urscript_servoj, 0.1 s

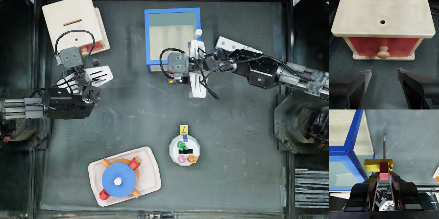R joints -26 2 28 37 28 -55, 137 -35 120, -2 62 -78, -100 -2 0, 15. L joints 7 2 43 50 66 -131, 177 237 79, 68 21 -70, 31 -95 1, 40. Camera 0 -2 870, 5 0 -100, 1 -100 0
servoj([-0.4533, 0.0411, 0.4885, 0.6487, 0.4918, -0.9530]) # right
rq_move(191) # right
servoj([0.1236, 0.0295, 0.7590, 0.8673, 1.1528, -2.2946]) # left
rq_move(90) # left

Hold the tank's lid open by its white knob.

servoj([-0.4547, 0.0342, 0.4778, 0.6321, 0.5053, -0.9340]) # right
rq_move(255) # right
servoj([0.1350, 0.0176, 0.7427, 0.8536, 1.1522, -2.2577]) # left
rq_move(88) # left
